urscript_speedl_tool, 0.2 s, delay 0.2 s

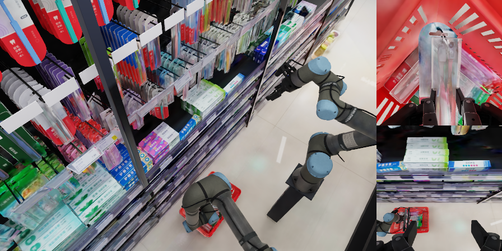R 419 975 888, -38 87 31, 65 1 76, 88. L 102 1907 584, 4 100 6, -5 -5 100, 34. Camera 2054, 0 82 58, 100 0 0

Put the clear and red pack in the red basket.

speedl(in_tool([0.000, 0.000, 0.000, 0.00, 0.00, 0.00]), a=5) # right
rq_move(0) # right
speedl(in_tool([-0.007, 0.008, 0.041, -0.01, -0.01, -0.11]), a=5) # left
rq_move(101) # left
